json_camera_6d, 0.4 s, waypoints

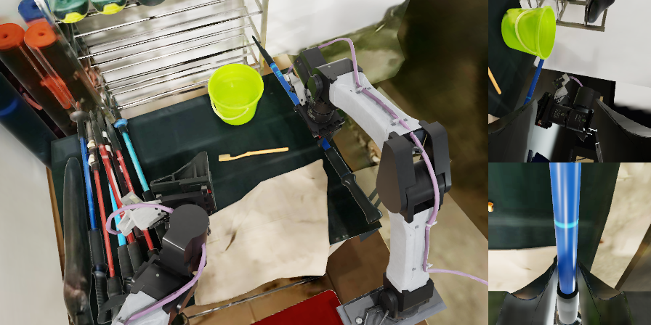R 195 -58 937, 6 29 95, 89 -45 9, 19. L -81 10 718, -15 -77 62, -5 -62 -78, 58. Camera 886, 0 -42 -91
{"right": {"position": [0.195, -0.058, 0.937], "rotation": [-0.452, -0.844, 0.288, 0.890, -0.448, 0.086], "gripper": 0.019}, "left": {"position": [-0.081, 0.010, 0.718], "rotation": [-0.988, 0.145, -0.052, -0.050, -0.622, -0.781], "gripper": 0.058}}

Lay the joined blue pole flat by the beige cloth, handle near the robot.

{"right": {"position": [0.198, -0.047, 0.964], "rotation": [-0.349, -0.879, 0.325, 0.931, -0.366, 0.010], "gripper": 0.000}, "left": {"position": [-0.095, 0.025, 0.730], "rotation": [-0.985, 0.152, -0.077, -0.042, -0.654, -0.755], "gripper": 0.059}}
